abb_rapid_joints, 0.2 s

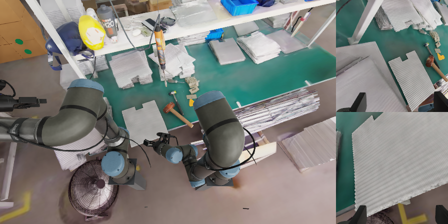R joints 17 -106 -154 17 51 101, 185 131 60, 53 50 -69, 8 -84 -54, 88. L joints 2 -91 -79 -136 62 99, 246 647 422, 50 -51 -70, -12 -84 54, 87. Camera -192 -1 1055, 52 2 -85, 1 -100 -1
T_ROB_R: MoveAbsJ [16.7,-106.1,-154.2,16.7,50.8,101.4], vmax, fine, tool0;
T_ROB_R: g_MoveTo 87.6;
T_ROB_L: MoveAbsJ [2.0,-90.8,-79.4,-136.1,62.4,99.2], vmax, fine, tool0;
T_ROB_L: g_MoveTo 87.1;

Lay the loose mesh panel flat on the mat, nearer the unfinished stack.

T_ROB_R: MoveAbsJ [17.3,-112.0,-152.1,24.2,48.5,106.4], vmax, fine, tool0;
